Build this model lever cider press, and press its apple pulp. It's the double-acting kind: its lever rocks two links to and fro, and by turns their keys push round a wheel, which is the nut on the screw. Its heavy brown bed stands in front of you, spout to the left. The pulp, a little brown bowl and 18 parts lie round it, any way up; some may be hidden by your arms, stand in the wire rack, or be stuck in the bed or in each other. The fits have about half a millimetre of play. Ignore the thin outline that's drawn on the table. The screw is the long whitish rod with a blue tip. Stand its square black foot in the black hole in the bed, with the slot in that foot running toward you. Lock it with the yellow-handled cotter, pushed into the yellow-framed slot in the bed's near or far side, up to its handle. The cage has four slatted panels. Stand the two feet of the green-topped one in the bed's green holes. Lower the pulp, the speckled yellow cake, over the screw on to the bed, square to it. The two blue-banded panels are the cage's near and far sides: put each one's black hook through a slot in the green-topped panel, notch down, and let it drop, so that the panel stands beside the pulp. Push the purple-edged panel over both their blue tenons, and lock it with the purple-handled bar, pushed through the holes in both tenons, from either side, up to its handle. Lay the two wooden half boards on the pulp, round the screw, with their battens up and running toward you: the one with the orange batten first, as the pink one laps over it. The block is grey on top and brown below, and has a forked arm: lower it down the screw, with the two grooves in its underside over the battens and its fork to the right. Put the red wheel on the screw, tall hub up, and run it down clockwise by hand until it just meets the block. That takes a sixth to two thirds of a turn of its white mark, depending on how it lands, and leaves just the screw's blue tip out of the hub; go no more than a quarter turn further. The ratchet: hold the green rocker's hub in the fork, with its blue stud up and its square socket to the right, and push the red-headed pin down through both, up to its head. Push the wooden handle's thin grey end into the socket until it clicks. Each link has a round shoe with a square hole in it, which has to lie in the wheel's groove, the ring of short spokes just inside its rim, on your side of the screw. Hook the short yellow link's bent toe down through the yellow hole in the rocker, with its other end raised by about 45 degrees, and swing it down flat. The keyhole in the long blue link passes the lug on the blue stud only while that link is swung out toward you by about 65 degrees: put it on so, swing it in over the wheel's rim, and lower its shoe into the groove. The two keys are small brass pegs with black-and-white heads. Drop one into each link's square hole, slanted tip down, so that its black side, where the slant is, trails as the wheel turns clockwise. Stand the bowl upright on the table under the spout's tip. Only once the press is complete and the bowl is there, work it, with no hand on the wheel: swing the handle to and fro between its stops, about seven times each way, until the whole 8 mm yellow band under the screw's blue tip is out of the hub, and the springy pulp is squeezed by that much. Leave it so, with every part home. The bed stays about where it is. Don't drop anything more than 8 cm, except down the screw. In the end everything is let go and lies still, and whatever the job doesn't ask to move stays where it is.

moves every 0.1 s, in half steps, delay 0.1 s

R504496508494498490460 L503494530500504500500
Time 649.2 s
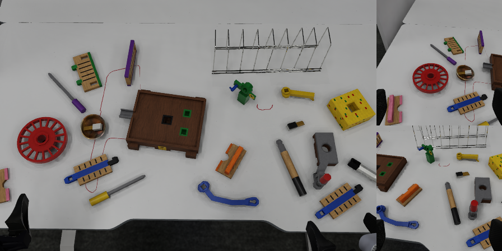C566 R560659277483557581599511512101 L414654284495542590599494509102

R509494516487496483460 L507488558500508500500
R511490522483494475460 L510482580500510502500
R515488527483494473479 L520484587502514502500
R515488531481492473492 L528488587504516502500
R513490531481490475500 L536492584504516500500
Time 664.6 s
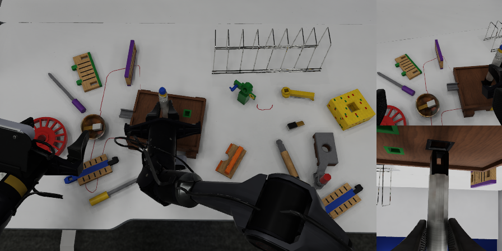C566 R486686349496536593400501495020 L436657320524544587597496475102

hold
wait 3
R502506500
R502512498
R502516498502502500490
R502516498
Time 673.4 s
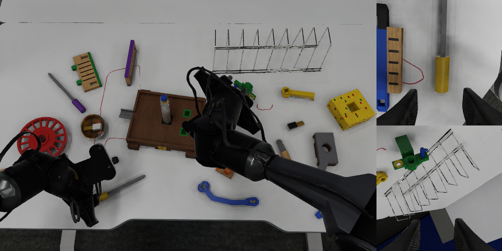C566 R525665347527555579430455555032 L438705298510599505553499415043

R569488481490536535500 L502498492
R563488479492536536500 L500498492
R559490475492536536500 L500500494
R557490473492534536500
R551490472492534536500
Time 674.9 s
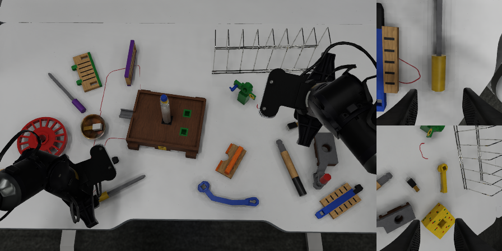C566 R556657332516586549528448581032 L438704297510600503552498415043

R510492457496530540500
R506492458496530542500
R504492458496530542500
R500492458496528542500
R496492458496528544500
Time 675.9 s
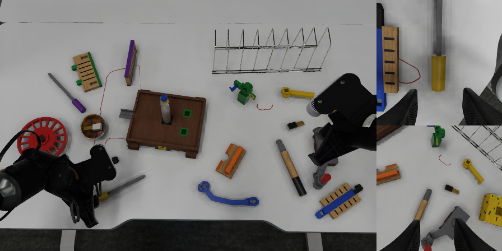C566 R559654317488588545578480560032 L438704297510600503552498415043

R480500463498526544500
R478500465498526544500
R476502467500526544500
R476504467498528544500
R475506469498528544500
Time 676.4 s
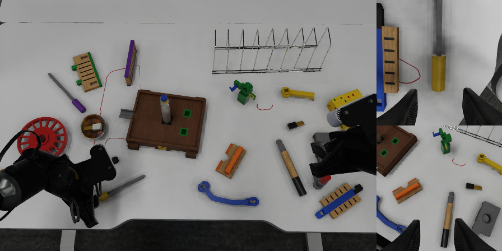C566 R556654309471582549591508540032 L438704297510600503552498415043

R475508473500528542500
R473510473500526542500
R475514477500528544500
R477514481500526542500
R481508489499518530500
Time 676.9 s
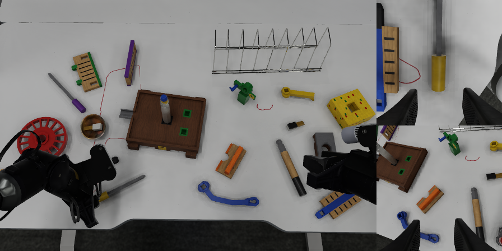C566 R552657304461574555592533522032 L438704297510600503552498415043

R484508493499512522500
R486510493499508518500
R488512493499508516500
R488510493499508514500
R488508493499506514500
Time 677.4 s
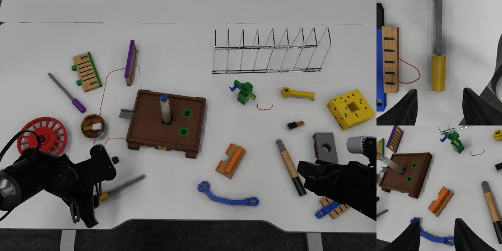C566 R550660302456569557588546512032 L438704297510600503552498415043

R488508495499508514500
R490506496499506512500
R492502498500504508500
R494498500500502506500
R494496502
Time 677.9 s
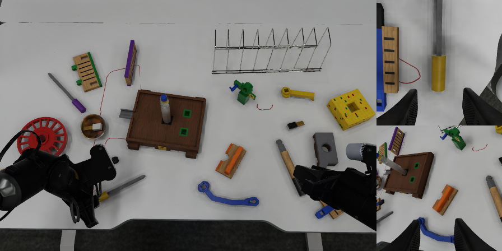C566 R549662301455567558586550508032 L438704297510600503552498415043

R496496502
R496496502
R496496502
hold
hold
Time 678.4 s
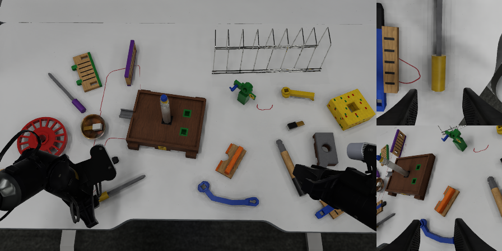C566 R549661301454566559585552508032 L438704297510600503552498415043

hold
L502514502
L504528504502500502500
L504538504
L502538504
L500534502
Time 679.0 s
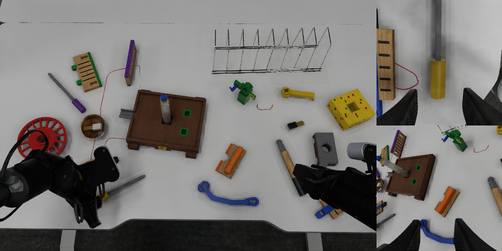C566 R549661301454566559585552508032 L438708297509600502551497414043

L500522500
L500518498
L500518498
L500520498
L500520498
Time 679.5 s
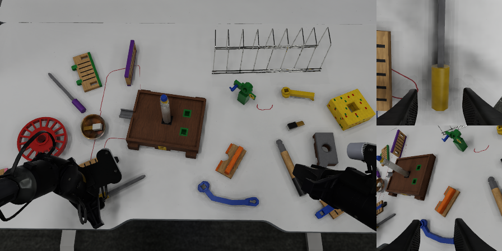C566 R549661301454566559585552508032 L439713298508600503552498415043

L500520498
L500516496
L500510496
L500506496
L500504496
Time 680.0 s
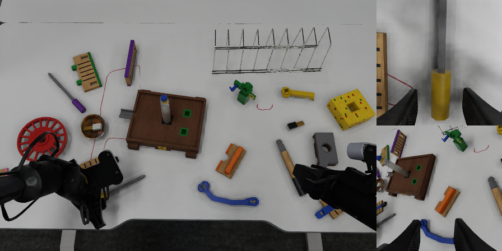C566 R549661301454566559585552508032 L439715298509600503552498415043

L500504496
L498504496
L498502496
hold
hold
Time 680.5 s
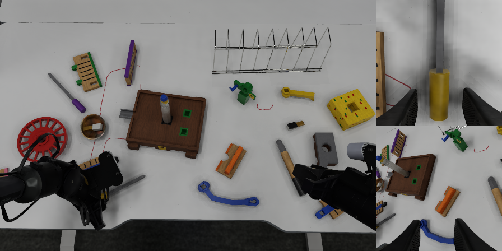C566 R549661301454566559585552508032 L439716297509600503552498415043

hold
hold
L500500500502500500460
L500500500502500500460
L500500500500500500473
L500498502500500500484
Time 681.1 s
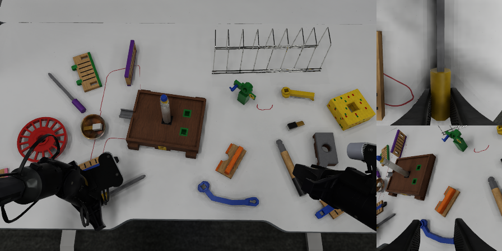C566 R549661301454566559585552508032 L439716297509600503552498414017

L500498502500500500484
L500498500500500500485
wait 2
L500474502
L502448504
L523432523508488496490
L542426544516476491490
L563426559521466485490
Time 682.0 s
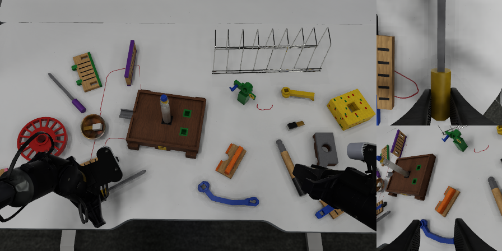C566 R549661301454566559585552508032 L441709299510599506554499416017

L573424567525462481490
L579422562523462475490
L583420558521462473490
L586418552519464469490
L588416546517464467490
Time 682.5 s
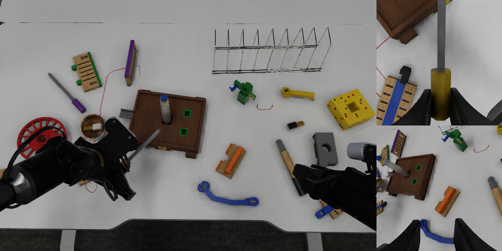C566 R549661301454566559585552508032 L457695311520595525574502433017

L590420536512464465490
L591424530508462464490
L589446512500462466490
L586468500493460468490
L567512481483464481490
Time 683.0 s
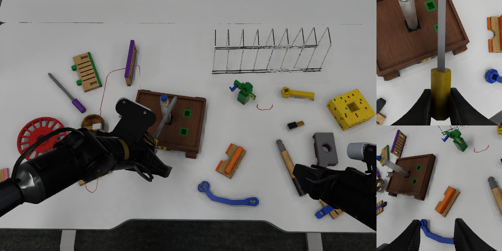C566 R549661301454566559585552508032 L476682314532588536588487454017

L549542470480466491490
L531546473482474497490
L515554473484480503490
L501564470484484507490
L492576464482486511490
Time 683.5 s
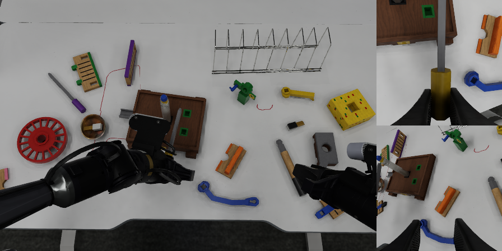C566 R549661301454566559585552508032 L484690307528591531595480475016

L493558472486490509490
L487558473489492513490
L483560473487492515490
L485552477491494512490
L483548479491494512490
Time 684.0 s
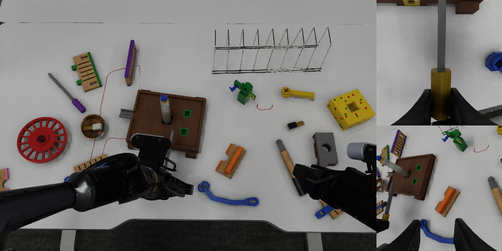C566 R549661301454566559585552508032 L480702299517596522598487484016

L483544481493496512490
L487532489494498508490
L485530489494498508490
L485530489494500508490
L485530489494498508490
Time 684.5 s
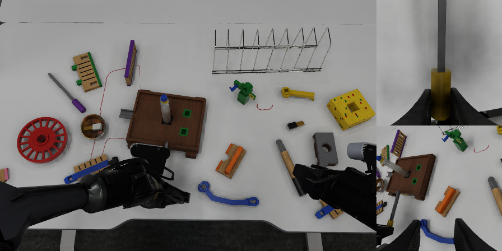C566 R549661301454566559585552508032 L476709295508598517599494487016

L490522490496498506490
L494518492
L494518492498500504490
L492518492498500504490
L492518492496500506490
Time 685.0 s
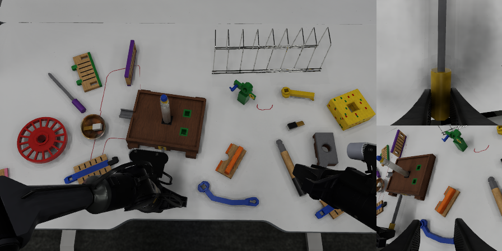C566 R549661301454566559585552508032 L474712293505599514599497489016

L490518492496500506490
L492518494
L494514494
L496510496
L498506498
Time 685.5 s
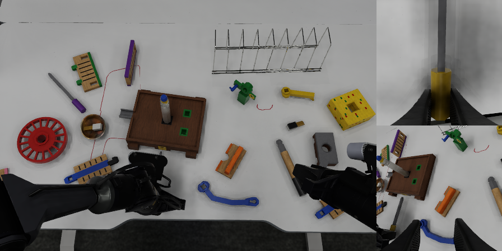C566 R549661301454566559585552508032 L473714292502599513599499489017

L500506500
L500506500
L500504500
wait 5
L500500506
L501500512
L503500518
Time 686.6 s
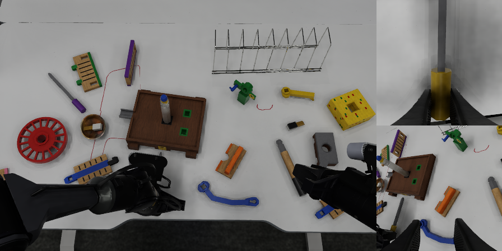C566 R549661301454566559585552508032 L472715292502599512599500489017

L505498520500498500490
L507494518
L505494514
L502494510
L502496508
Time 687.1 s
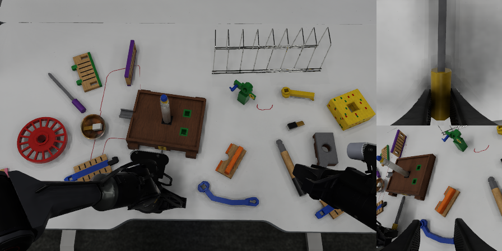C566 R549661301454566559585552508032 L473715294502599513599500489017

L502496508
L502496508
L500496506
hold
hold
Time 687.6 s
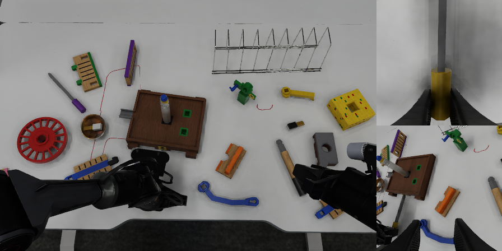C566 R549661301454566559585552508032 L474715295502599513599499489017

hold
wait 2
L500498504
L500498506
L500500508
L500502510
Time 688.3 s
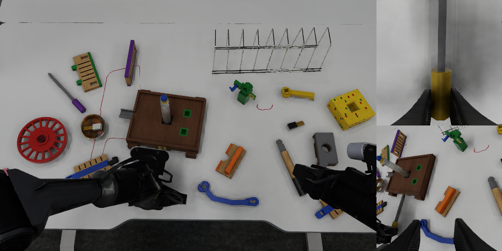C566 R549661301454566559585552508032 L474715296502599513599499489017

L501502512
L501502516
L503502514
L503502516
L503502516
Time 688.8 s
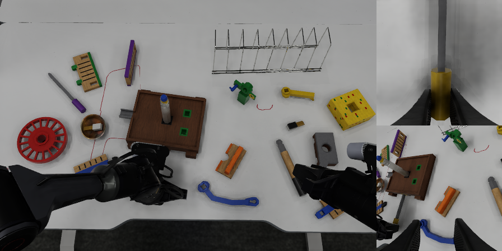C566 R549661301454566559585552508032 L474715298502599513599499489017

L501502514
L501500514
L503500516
L503502514
L503502516
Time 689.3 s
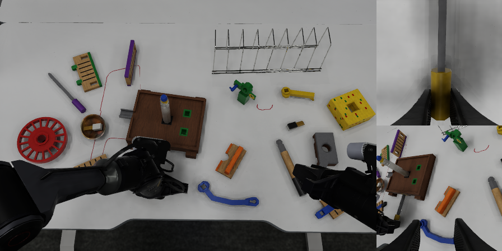C566 R549661301454566559585552508032 L474715302502599513599499489017

L503502516
L501502514
L501502514
L503502514
L503502514
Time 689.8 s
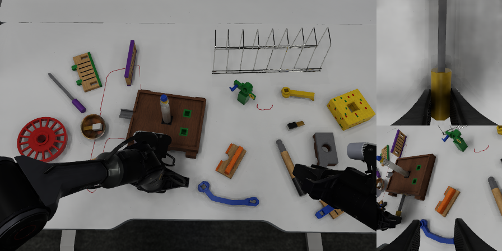C566 R549661301454566559585552508032 L475715305502599513599499489017

L501502514
L501502514
L501502514
L503502514
L503502516
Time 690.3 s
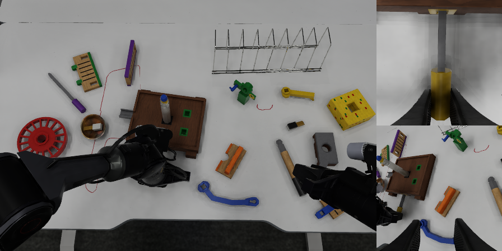C566 R549661301454566559585552508032 L475715308502599513599499489017

L503502514
L501502514
L501502516
L503502514
L503502516
